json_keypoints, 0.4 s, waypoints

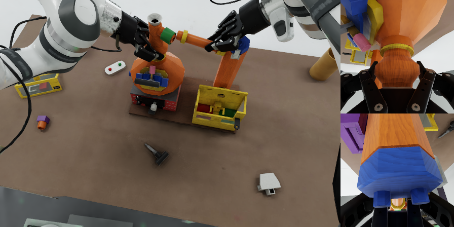R 616 -26 300, -5 66 -75, -100 1 7, 26. L 626 126 241, 26 -66 -71, 93 37 0, 73. Camera 140 4 763, 45 8 -89, 19 -98 1
{"right": {"points": [621.2, -105.4, 389.7, 638.7, -26.2, 298.3, 592.8, -25.7, 301.5]}, "left": {"points": [594.7, 205.4, 325.6, 669.0, 143.2, 240.9, 582.5, 109.1, 241.1]}}

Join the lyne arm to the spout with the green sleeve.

{"right": {"points": [622.6, -106.5, 388.5, 627.1, -27.9, 297.4, 607.0, -27.7, 298.8]}, "left": {"points": [577.2, 197.3, 325.0, 646.8, 141.7, 240.4, 602.7, 112.4, 239.9]}}
